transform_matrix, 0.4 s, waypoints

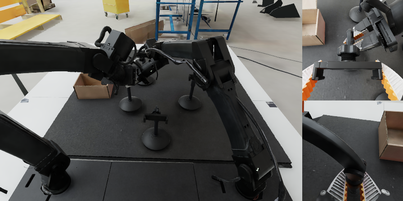R 394 115 145, -20 81 -55, 97 23 -3, 16. L 325 118 215, 74 -3 -67, -4 -100 1, 73. Camera -207 -4 561, 76 2 -65, 2 -100 0
right matrix: -0.104 0.973 -0.204 0.394 0.541 0.228 0.810 0.115 0.835 -0.026 -0.550 0.145; gripper: 0.016
left matrix: 0.672 -0.041 0.739 0.325 -0.023 -0.999 -0.035 0.118 0.740 0.007 -0.673 0.215; gripper: 0.073

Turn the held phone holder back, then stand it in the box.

right matrix: -0.113 0.967 -0.229 0.397 0.495 0.254 0.831 0.110 0.862 -0.019 -0.507 0.142; gripper: 0.010
left matrix: 0.650 -0.026 0.759 0.328 -0.021 -1.000 -0.016 0.109 0.759 -0.005 -0.651 0.211; gripper: 0.058
